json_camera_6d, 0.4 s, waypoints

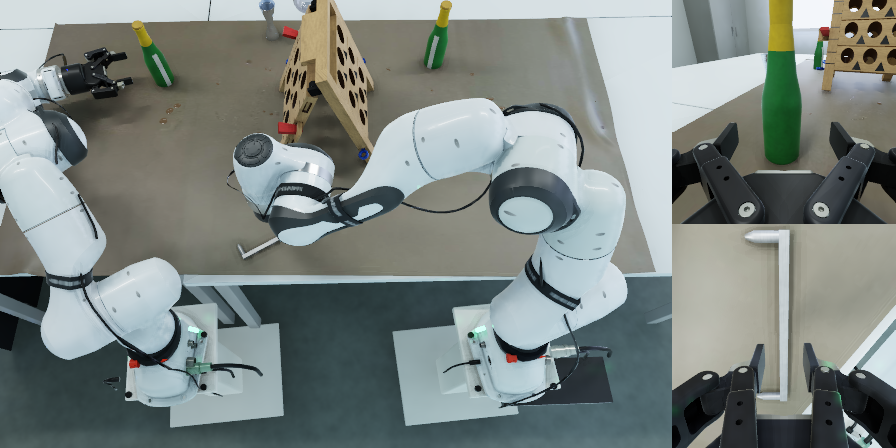R -137 9 1182, 1 39 92, 50 80 -34, 36. L -552 -419 1354, 94 -28 19, 33 87 -37, 87. Camera 1160, -2 -39 -92
{"right": {"position": [-0.137, 0.009, 1.182], "rotation": [0.866, -0.465, 0.184, 0.500, 0.796, -0.342], "gripper": 0.036}, "left": {"position": [-0.552, -0.419, 1.354], "rotation": [0.062, -0.414, -0.908, 0.331, 0.867, -0.372], "gripper": 0.087}}

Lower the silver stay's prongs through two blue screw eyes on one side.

{"right": {"position": [-0.137, 0.009, 1.182], "rotation": [0.868, -0.461, 0.186, 0.497, 0.797, -0.344], "gripper": 0.036}, "left": {"position": [-0.554, -0.417, 1.365], "rotation": [0.069, -0.419, -0.905, 0.335, 0.865, -0.375], "gripper": 0.088}}
